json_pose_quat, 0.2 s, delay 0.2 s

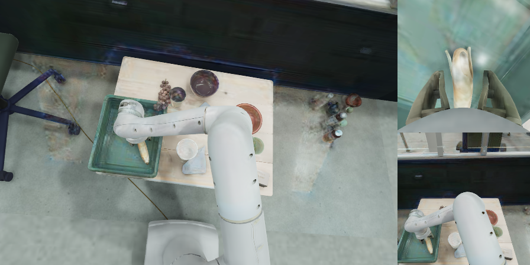R 488 237 26, -4 -3 -100, 42 -91 1, 64. Camera 238 90 1054, 29 -10 -95, 6 -99 13
{"arm": {"position": [0.488, 0.237, 0.026], "rotation": [0.010, 0.976, 0.215, -0.024], "gripper": 0.064}}

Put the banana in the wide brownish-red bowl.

{"arm": {"position": [0.487, 0.237, 0.021], "rotation": [0.011, 0.976, 0.216, -0.027], "gripper": 0.060}}
